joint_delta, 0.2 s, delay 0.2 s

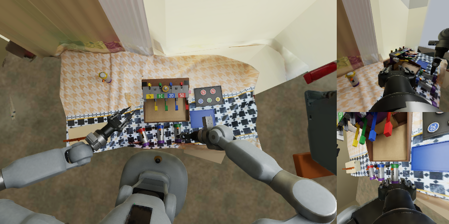R joints 27 43 -104 101 134 -34 6, 355 -112 42, -11 49 -86, 21 -84 -50, 47. L joints 3 -8 87 -124 -61 -19 -22, 436 158 171, 78 -52 -34, -55 -83 -1, 31. Camera 364 -40 1082, 10 2 -99, 18 -98 0

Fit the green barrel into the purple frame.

R513537456496512537478499 L501500501500500499500499
